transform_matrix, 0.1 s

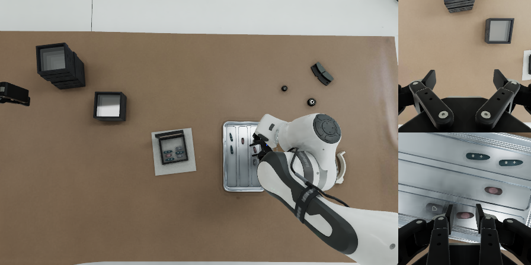R 501 -208 16, -6 23 -97, 98 21 -1, 33. L 581 421 315, 3 -1 -100, 0 -100 1, 88. Camera 427 7 886, 15 -3 -99, 0 -100 3
right matrix: -0.198 0.978 -0.060 0.501 0.950 0.206 0.234 -0.208 0.241 -0.011 -0.970 0.016; gripper: 0.033
left matrix: 0.999 -0.001 0.033 0.581 0.000 -1.000 -0.012 0.421 0.033 0.012 -0.999 0.315; gripper: 0.088

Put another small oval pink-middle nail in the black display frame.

right matrix: -0.201 0.978 -0.050 0.502 0.954 0.207 0.216 -0.208 0.222 -0.004 -0.975 0.014; gripper: 0.032
